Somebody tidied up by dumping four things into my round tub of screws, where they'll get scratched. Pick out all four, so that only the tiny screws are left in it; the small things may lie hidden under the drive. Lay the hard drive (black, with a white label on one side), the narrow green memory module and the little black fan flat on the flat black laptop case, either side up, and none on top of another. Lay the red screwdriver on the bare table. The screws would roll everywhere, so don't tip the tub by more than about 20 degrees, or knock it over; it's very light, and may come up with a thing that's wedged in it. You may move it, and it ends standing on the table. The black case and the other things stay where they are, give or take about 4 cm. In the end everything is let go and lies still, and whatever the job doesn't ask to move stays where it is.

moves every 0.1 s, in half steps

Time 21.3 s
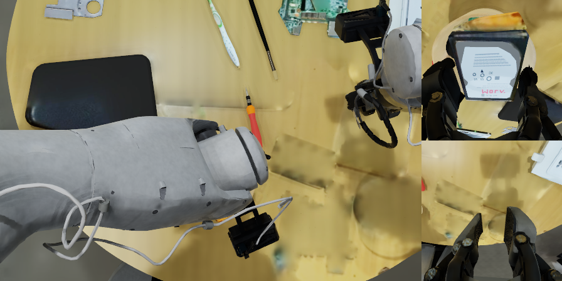C583 R565682288501600500598499521028e611592232 L507697260501600497409500459073e452577249

L500462500
L502452503
L504468502
L504486502e507482496
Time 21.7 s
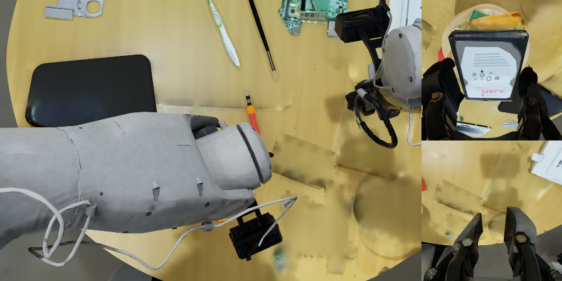C583 R565682288501600500598499521028e611592232 L507690260501600497409500459073e451572249

L500496500e507490496
hold
hold
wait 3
L476498511500490500490
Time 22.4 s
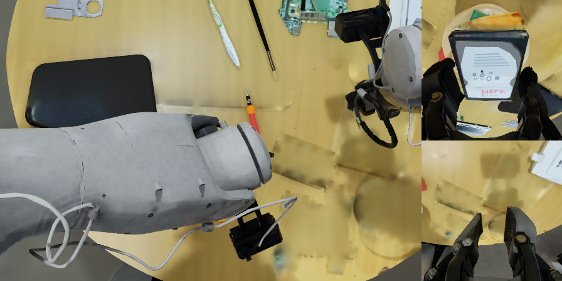C583 R565682288501600500598499521028e611592232 L506690260501600497409500458073e451571248

L454498524500482500490
L436498537501478502490
L434498538501476502490
L436498537500474500490
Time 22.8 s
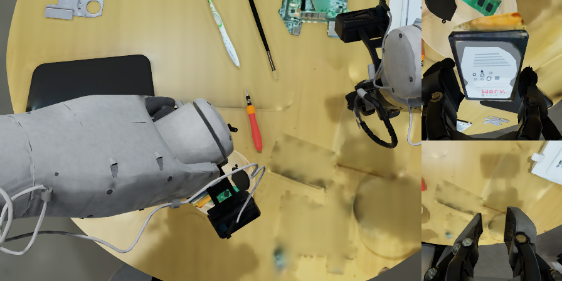C583 R565682288501600500598499521028e611592232 L495690266501600497417499445073e443569249

L436500537500476500490
L434502538503476501490e466488496
L436502537503476501490e470490496
L435502535501478502490
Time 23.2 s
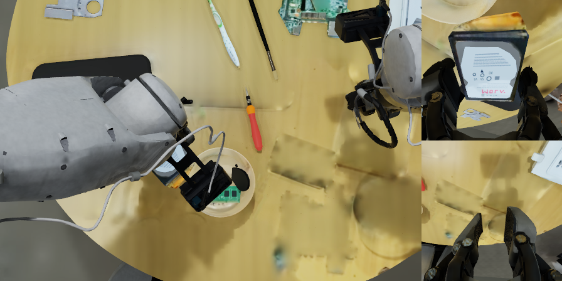C583 R565682288501600500598499521028e611592232 L482690273501600498427500432073e436568248

L434506538500478500490
L435506539500478500490
L434510538501480502490
L435512535501480502490
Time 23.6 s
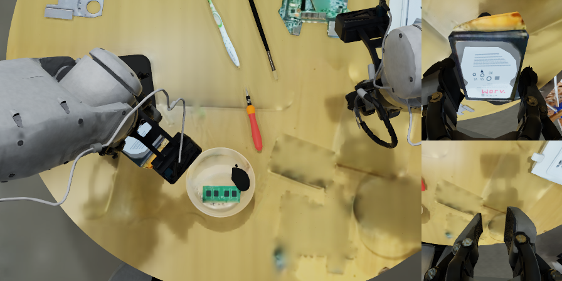C583 R565682288501600500598499521028e611592232 L469691281501600499437500422073e429568247

L435512535501480502490
L436512537500480500490
L436512537500480500490
L433514536501480502490
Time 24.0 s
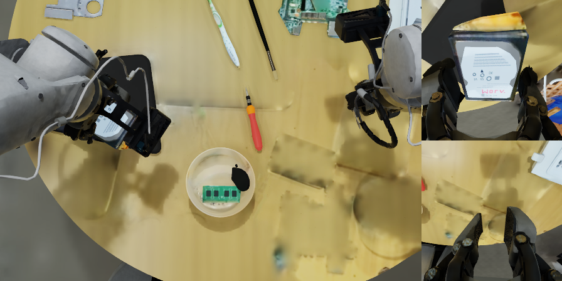C583 R565682288501600500598499521028e611592232 L457693288501600499449500414073e423571247

L435516535501480502490
L435518535500480500490
L436520534500480500490
L459514521501488502490
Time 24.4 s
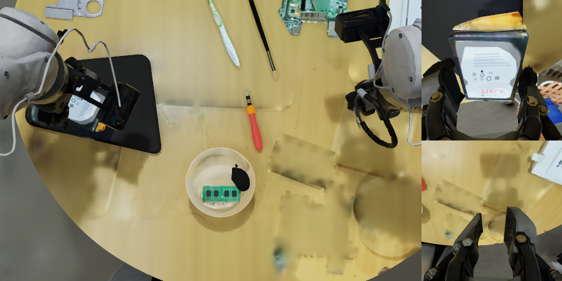C583 R565682288501600500598499521028e611592232 L445696294501600499460500408073e419575247

L475524512499492503490
L481534511500492500490
L478536510500492500490
L482530508500492500490
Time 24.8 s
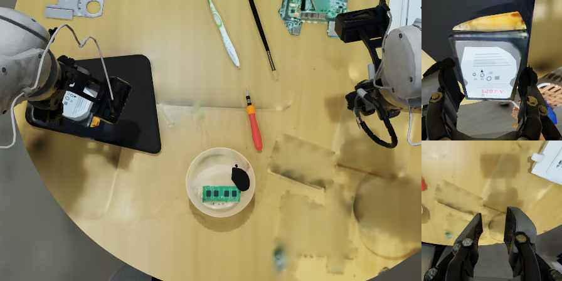C583 R565682288501600500598499521028e611592232 L441702296501600499465500406073e420580247

L484524509e515518505
L490520506501496502490e515514505
L491512505
L495512503
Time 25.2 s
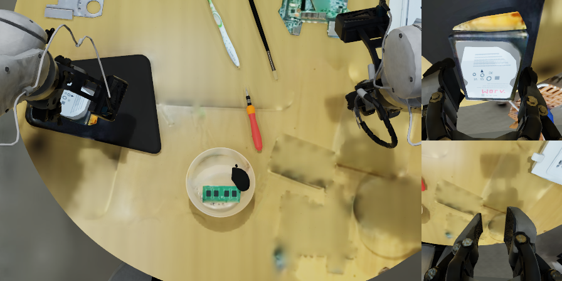C583 R565682288501600500598499521028e611592232 L439705297500600500467500405073e421582248

L499514503
L498516501
L500514500
L499514503
